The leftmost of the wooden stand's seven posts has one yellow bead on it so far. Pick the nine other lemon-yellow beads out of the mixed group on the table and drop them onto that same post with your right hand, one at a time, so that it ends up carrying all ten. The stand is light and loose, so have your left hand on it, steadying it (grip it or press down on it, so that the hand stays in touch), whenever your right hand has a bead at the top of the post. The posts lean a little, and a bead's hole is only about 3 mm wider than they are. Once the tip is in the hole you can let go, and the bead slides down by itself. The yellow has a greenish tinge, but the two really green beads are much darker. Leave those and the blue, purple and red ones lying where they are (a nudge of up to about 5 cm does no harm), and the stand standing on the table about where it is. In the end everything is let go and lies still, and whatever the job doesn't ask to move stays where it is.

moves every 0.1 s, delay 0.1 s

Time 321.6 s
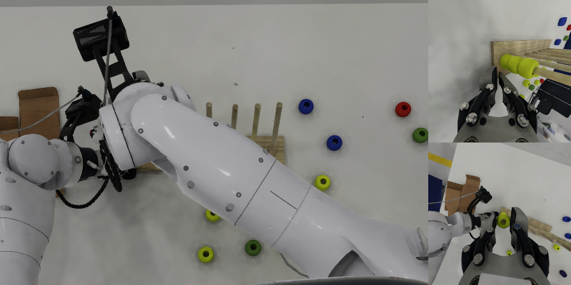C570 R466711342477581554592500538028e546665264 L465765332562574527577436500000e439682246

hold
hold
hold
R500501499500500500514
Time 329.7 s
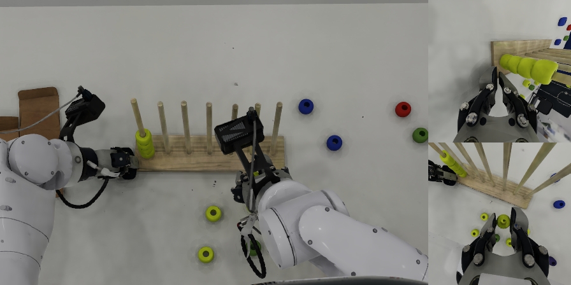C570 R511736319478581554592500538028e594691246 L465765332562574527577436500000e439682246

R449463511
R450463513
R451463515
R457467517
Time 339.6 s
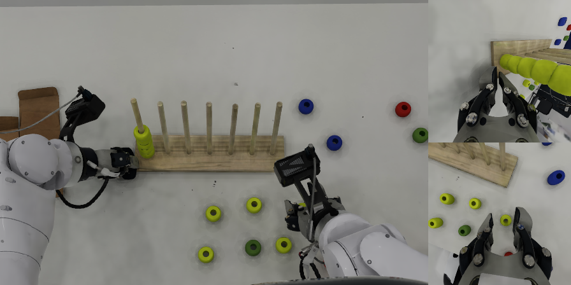C570 R537757313477581554592501539041e612693229 L465765332562574527577436500000e439682246

R505505499
R504504499
R503502499
hold
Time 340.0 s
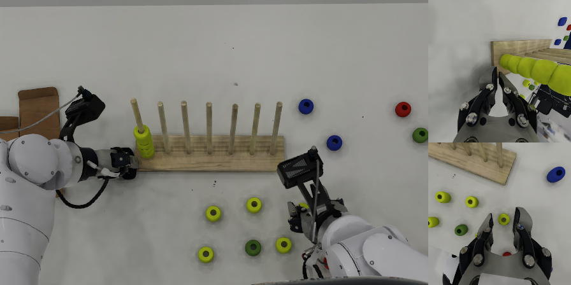C570 R538758312477581554592501539041e613693229 L465765332562574527577436500000e439682246

hold
hold
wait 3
R499507500
R499513500
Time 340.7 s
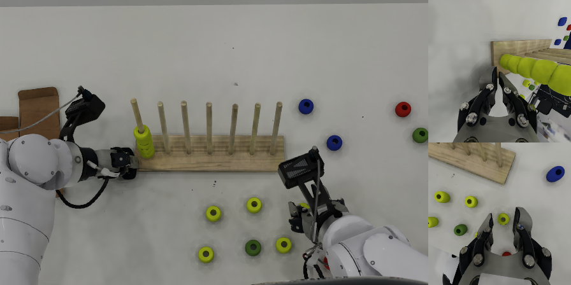C570 R538758313477581554592501539041e612693228 L465765332562574527577436500000e439682246

R499516499
R499515498
R499510499500500499493
R498506499500500499493
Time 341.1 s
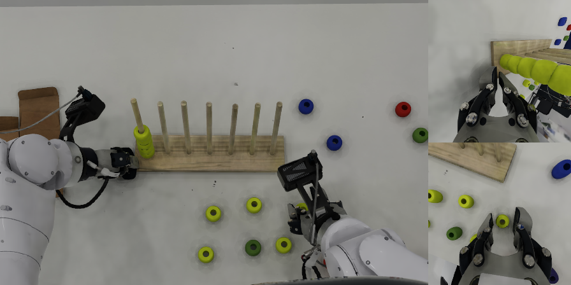C570 R539764313477581554592500538040e611694228 L465765332562574527577436500000e439682246

R498502500500500500476
R499501500500500500480
R499500500500499500488
R499500500500499500489
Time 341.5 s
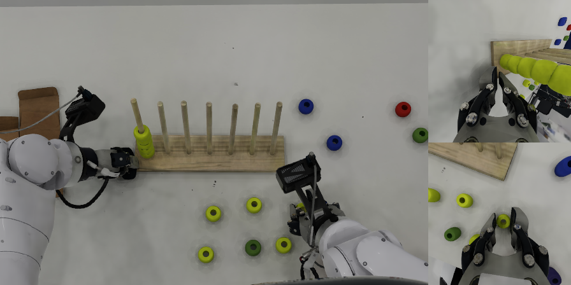C570 R538765312477581554592500539028e610694228 L465765332562574527577436500000e439682246

R500500500500500500489
R500500501500500500489
R493490503
R486480505
R469468510
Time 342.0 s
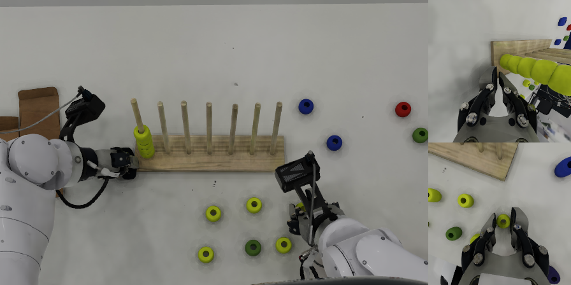C570 R537763313478581554592500539028e609694229 L465765332562574527577436500000e439682246

R458463512
R450460514
R450461514
R450461513
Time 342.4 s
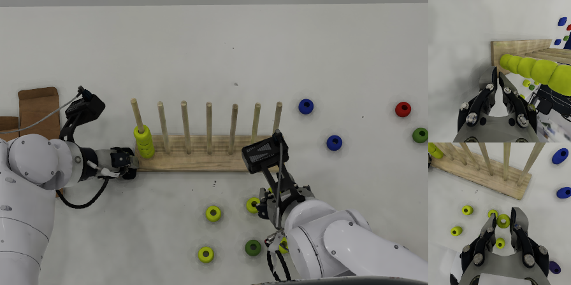C570 R522749316478581554592500538028e601694238 L465765332562574527577436500000e439682246

R450461513
R450462513e457496524
R451462513e455494522
R451462512
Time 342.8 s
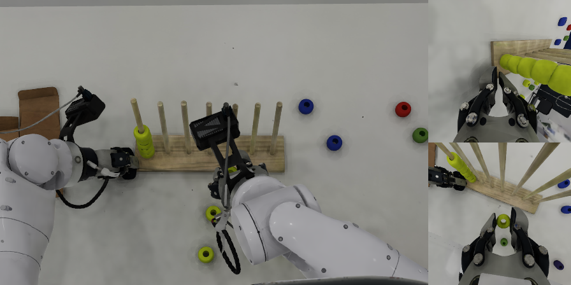C570 R502735320478581554592500539028e585692248 L465765332562574527577436500000e439682246

R452460514
R452461514
R453461515
R459466517
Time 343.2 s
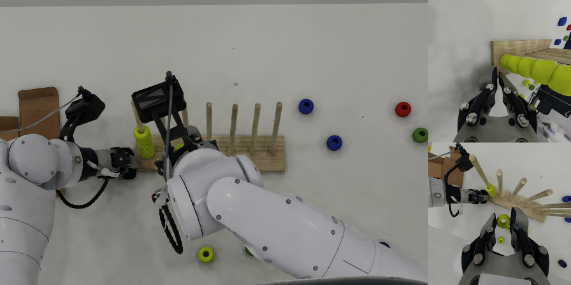C570 R483720325477581554592500539028e568685256 L465765332562574527577436500000e439682246

R465470519
R478481518
R488489515
R495496512
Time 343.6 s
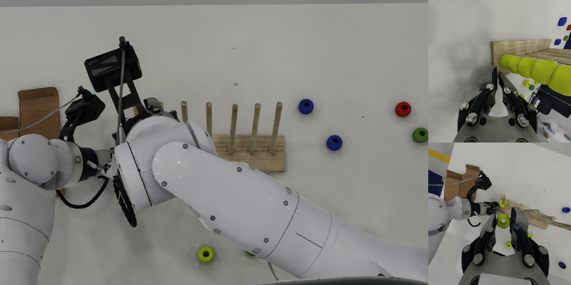C570 R471710331477581554592500539028e554676261 L465765332562574527577436500000e439682246

R496497508
R497497507
R498498507
R498497507
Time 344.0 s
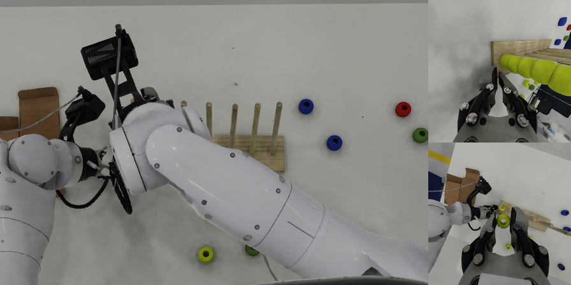C570 R470709335477581554592500539028e551673261 L465765332562574527577436500000e439682246

R498498506
R496496505
R495496504
R496496503e499492504
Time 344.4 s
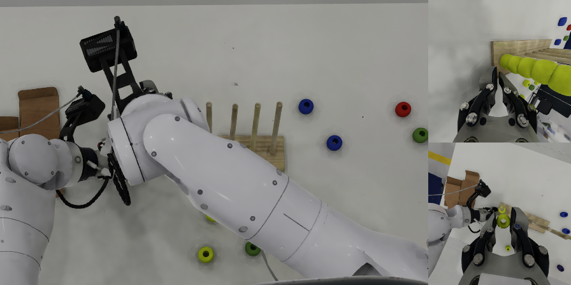C570 R469709337477581554592500539028e550672262 L465765332562574527577436500000e439682246

R498498501e501494504
R502499502
R501500501
hold
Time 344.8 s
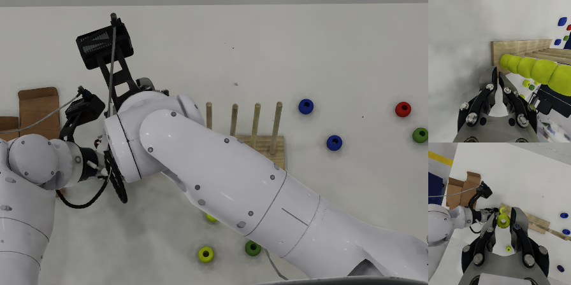C570 R468708338477581554592500539028e549670263 L465765332562574527577436500000e439682246

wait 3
R498500505
R497499510
R498499507
R498499505
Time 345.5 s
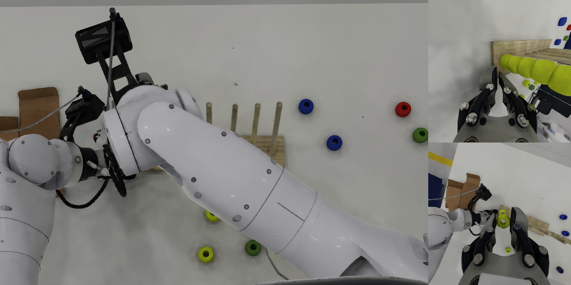C570 R468708340477581554592500539028e548668263 L465765332562574527577436500000e439682246

R496501506
R497500505
R498501502
R499503501
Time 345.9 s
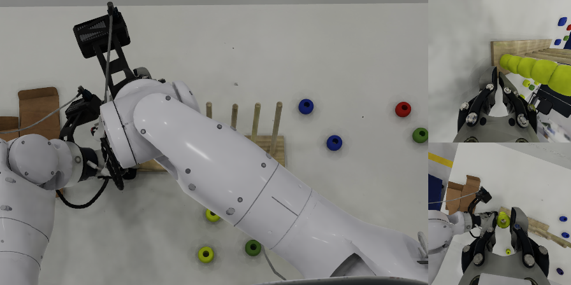C570 R467708342477581554592500539028e546667263 L465765332562574527577436500000e439682246

R499503500e502496503
R499503499e503496504
R503501502
R502502501
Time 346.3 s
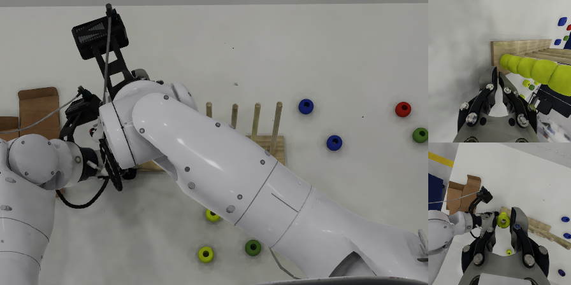C570 R466709342477581554592500539028e546666263 L465765332562574527577436500000e439682246

R501502501
R501502500
R500503499
R500504499
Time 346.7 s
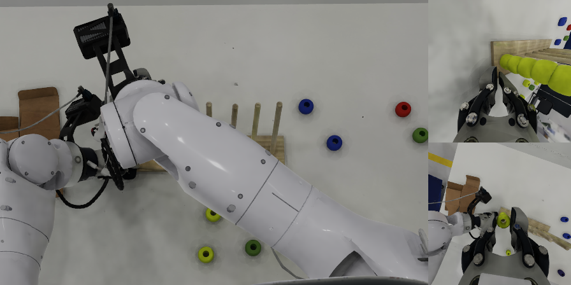C570 R467710342477581554592500539028e546666263 L465765332562574527577436500000e439682246

R500505500
R500505500
R499504499
R499502499e502497502
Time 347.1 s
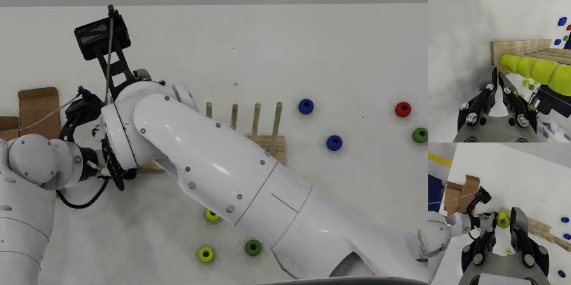C570 R467711342477581554592500539028e546666263 L465765332562574527577436500000e439682246

Re502497502
R502499501
hold
hold
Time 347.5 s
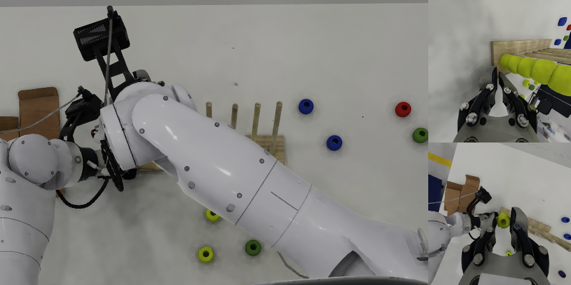C570 R466711342477581554592500539028e546665264 L465765332562574527577436500000e439682246

hold
hold
hold
hold
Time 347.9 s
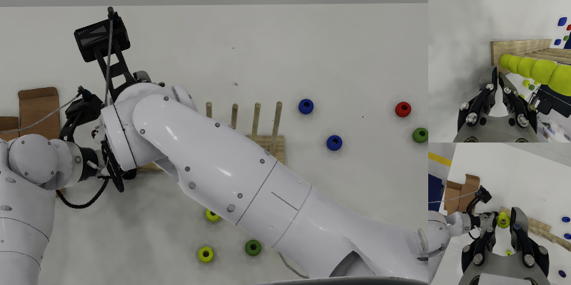C570 R467711342477581554592500539028e547665264 L465765332562574527577436500000e439682246

hold
R500500501500500500514
R500500501500500500506
hold
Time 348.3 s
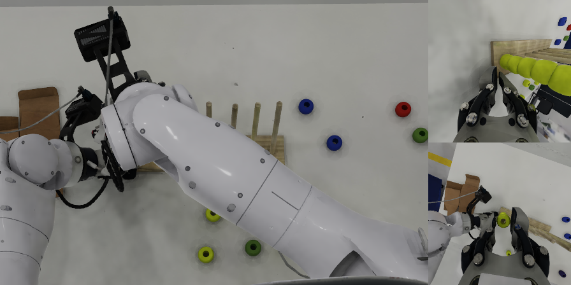C570 R467711342477581554592500539033e547665264 L465765332562574527577436500000e439682246

hold
hold
hold
hold
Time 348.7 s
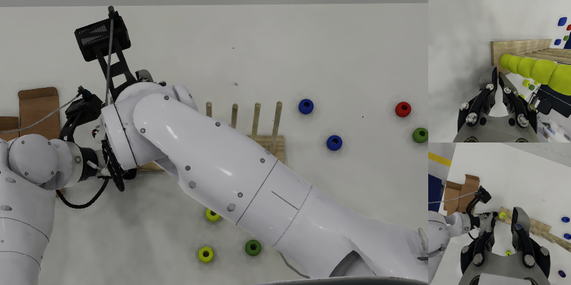C570 R467711342477581554592500539034e547665264 L465765332562574527577436500000e439682246

R500497499
R500494499
R508491493
R516490486
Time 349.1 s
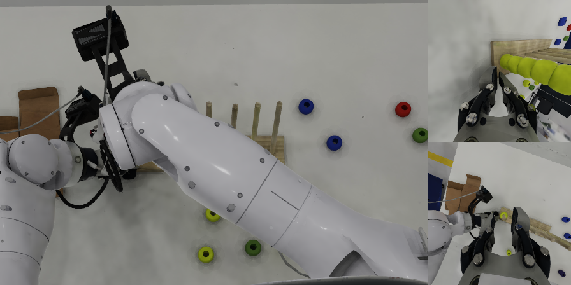C570 R467709341477581554592500539034e548666264 L465765332562574527577436500000e439682246

R523497480500500500508
R526503477500500500508
R528511477500500499506
R527514477
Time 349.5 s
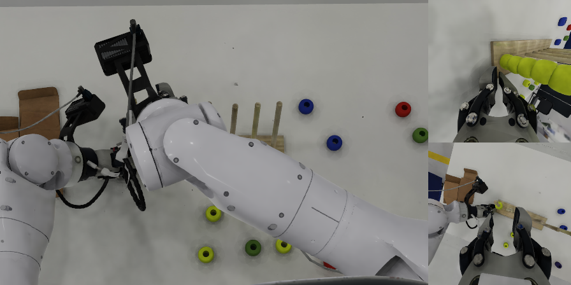C570 R476708334477581554592501539040e560671266 L465765332562574527577436500000e439682246

R526518478
R526520479
R525523481
R525525482e525523482
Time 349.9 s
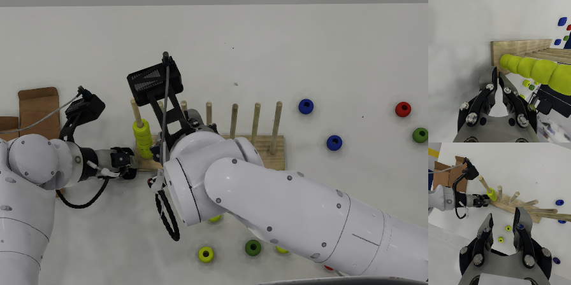C570 R486714326477581554592500539041e573678263 L465765332562574527577436500000e439682246

R525526483e523524479
R524527481
R524526483
R524525484
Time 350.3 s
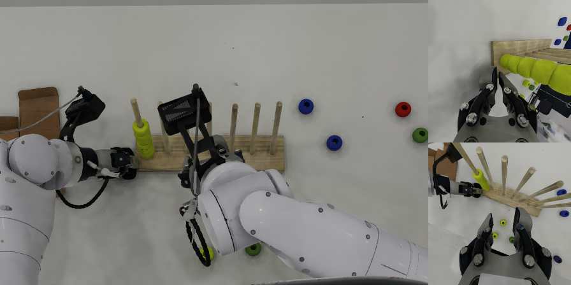C570 R495724320477581554592500539041e582686256 L465765332562574527577436500000e439682246

R524526483
R523526483e518520471
R524527483e516520468
R524527481
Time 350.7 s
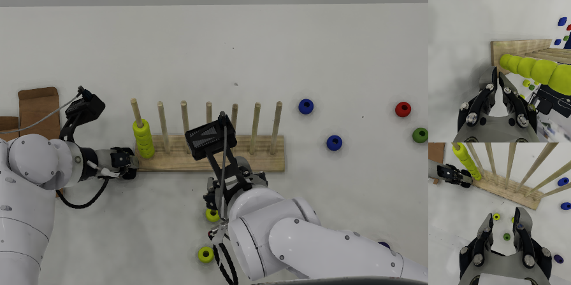C570 R504733314477581554592500539041e591691248 L465765332562574527577436500000e439682246

R525526482
R524525482
R524525481e517510469
R524525481e516509468
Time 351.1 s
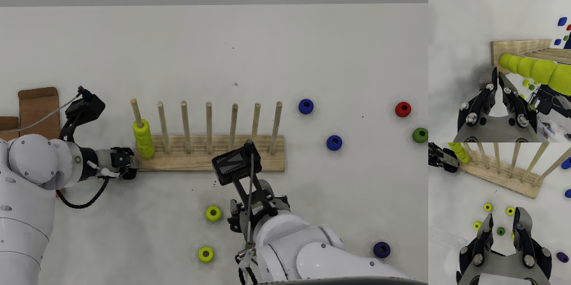C570 R514743308477581554592500539041e599695238 L465765332562574527577436500000e439682246

R524524481
R522521483
R516515487
R513512489
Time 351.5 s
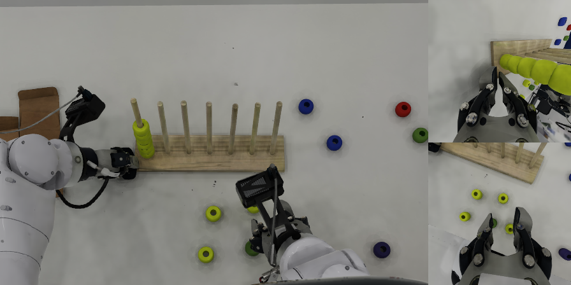C570 R522751302477581554592500539041e605697228 L465765332562574527577436500000e439682246

R511510491
R510510491e505502485
R507506494e502503488
R506505495
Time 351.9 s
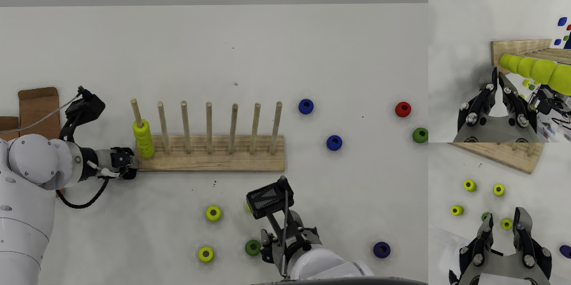C570 R526755299477581554592500539041e608697224 L465765332562574527577436500000e439682246

R505504496
R506506495
R505505496
R505505496
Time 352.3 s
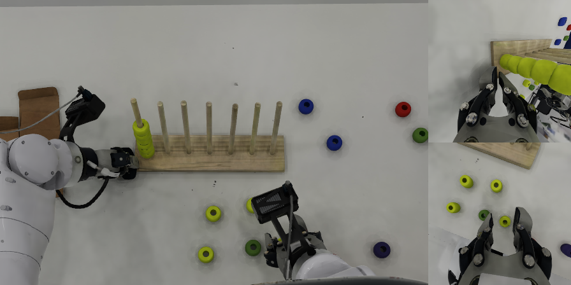C570 R528757298477581554592500539041e609698221 L465765332562574527577436500000e439682246

R505506496
R504505496
R503503498
R502501499
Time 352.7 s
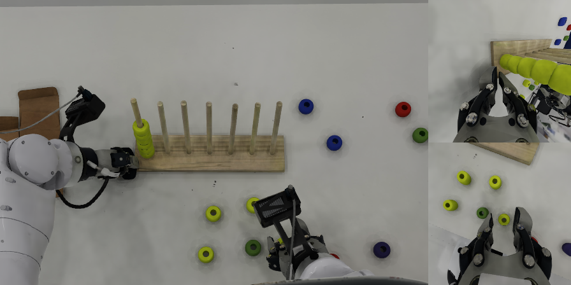C570 R529758297477581554592500539041e610698220 L465765332562574527577436500000e439682246

R502501499
R502501499
R502501499
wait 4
R499507500
R499513500
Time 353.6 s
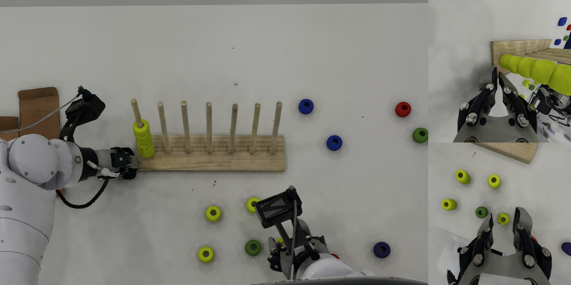C570 R529759297477581554592500539041e610698220 L465765332562574527577436500000e439682246

R499515499
R498514498
R498510499500500500493
R498507498500500501493
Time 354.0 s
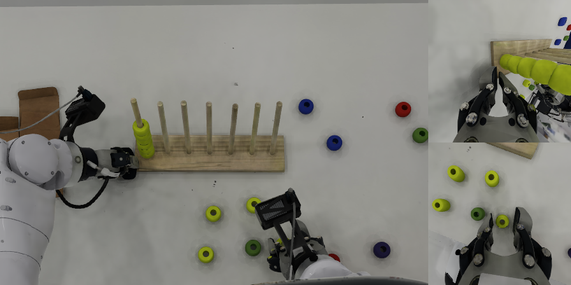C570 R530763297478581554592500539040e608698219 L465765332562574527577436500000e439682246

R498503499500500501476
R499502499499500500480
R499500500500500500488
R499500500500500500489
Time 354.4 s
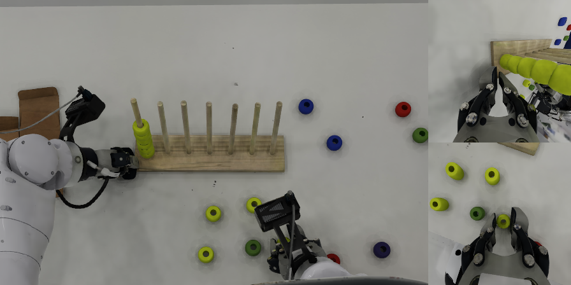C570 R529765297477581554592500539028e608699219 L465765332562574527577436500000e439682246

R499500500500500500489
R499500500500500500489
R494490505
R489480509
R476468520
R467464525
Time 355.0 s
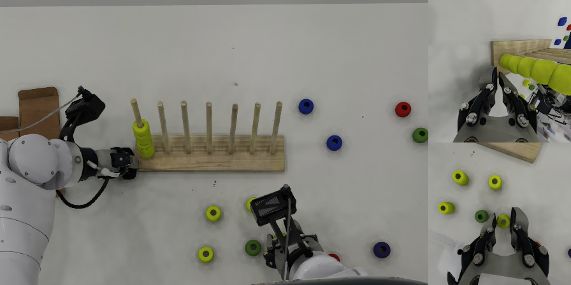C570 R525759300478582553592500538028e604699224 L465765332562574527577436500000e439682246

R460460529
R459462528
R458462527
R458462526e459496529
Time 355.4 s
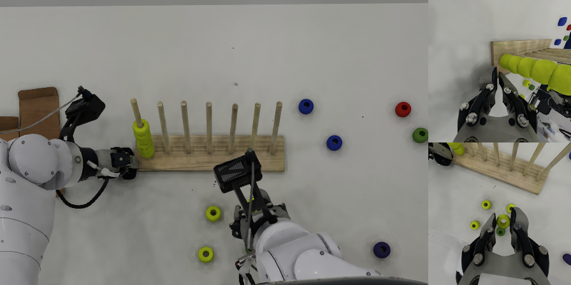C570 R511746308478581554592500538028e594699235 L465765332562574527577436500000e439682246

R457462525e456494527
R456463524
R457463524
R458463523
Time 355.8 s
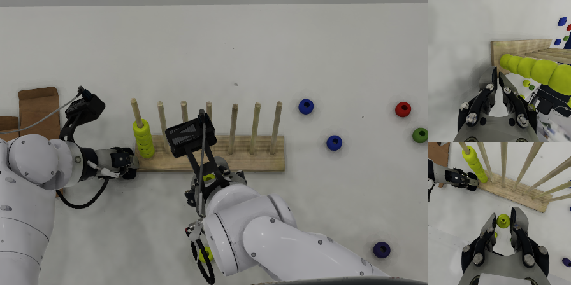C570 R494732317477581554592500538028e576695245 L465765332562574527577436500000e439682246

R457462523
R458462524
R462465524
R467468524
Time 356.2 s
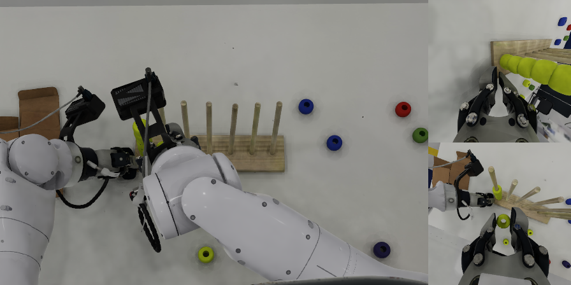C570 R477718325477581554592500538028e560685254 L465765332562574527577436500000e439682246

R480479521
R492488517
R499495513
R498495508
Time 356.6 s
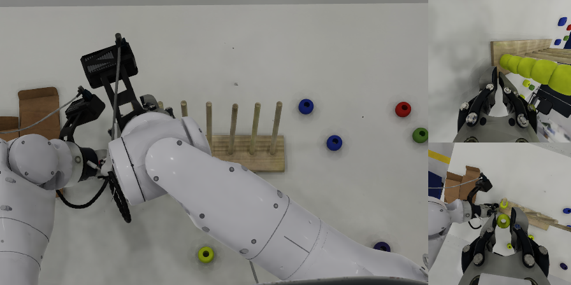C570 R470711333477581554592500538028e550677258 L465765332562574527577436500000e439682246

R498496507e501490507
R499497507e502489508
R503496510
R502498507
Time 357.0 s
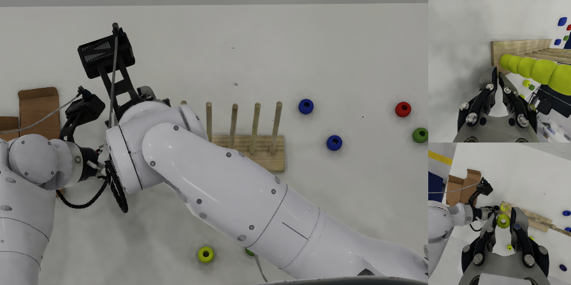C570 R469709335477581554592501539028e550674260 L465765332562574527577436500000e439682246

R499497506
R496495505
R497496504
R498498501
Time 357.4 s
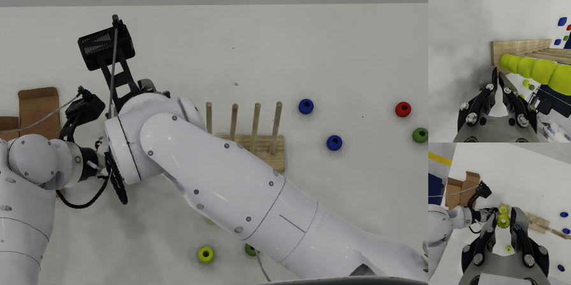C570 R469708337477581554592500538028e549672261 L465765332562574527577436500000e439682246

Re502496503
Re502496503
R502499503
R502499502
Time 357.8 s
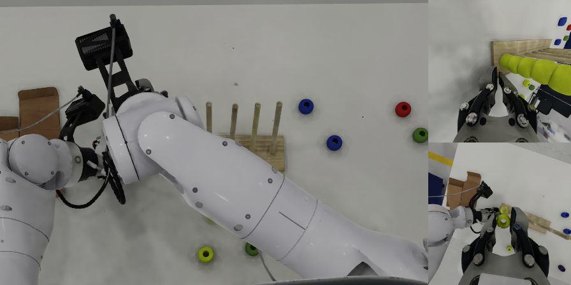C570 R468708337477581554592500539028e549671262 L465765332562574527577436500000e439682246

hold
hold
hold
hold
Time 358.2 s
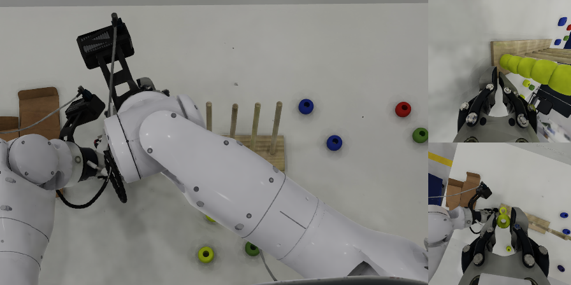C570 R468708338477581554592500538028e549671262 L465765332562574527577436500000e439682246

hold
R498500505
R497500510
R497499507
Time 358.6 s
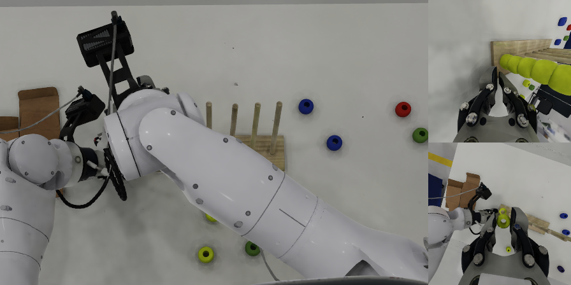C570 R468708339477581555592500538028e548670262 L465765332562574527577436500000e439682246

R496499506
R495500506
R497500504
R498502501e501494503
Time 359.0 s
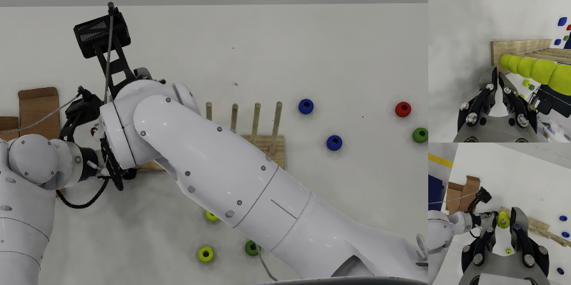C570 R467708342477581555592500538028e546667262 L465765332562574527577436500000e439682246

R498504500e502495503
R502504502
R502503501
R501503501
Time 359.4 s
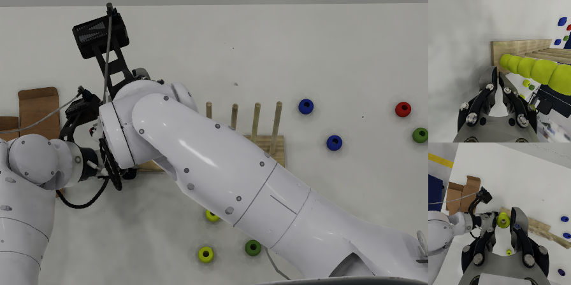C570 R466709342477581554592500539028e546666263 L465765332562574527577436500000e439682246

R500503500
R500503499
R499503499
R499504499
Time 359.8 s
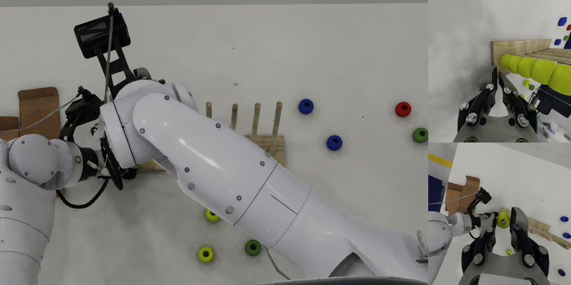C570 R467709342477581555592500538028e546666263 L465765332562574527577436500000e439682246

R499504499
R498505498e502497503
R498505498e502496503
R502503501
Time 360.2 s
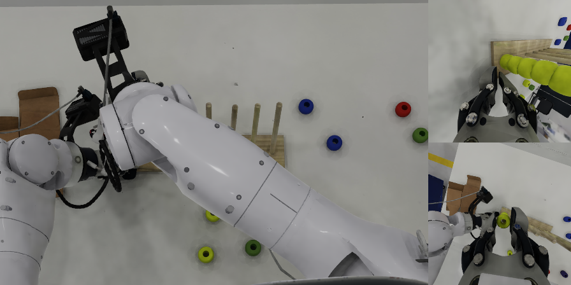C570 R466711342477581554592501539028e546666263 L465765332562574527577436500000e439682246

hold
hold
hold
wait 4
R500500500500500500514
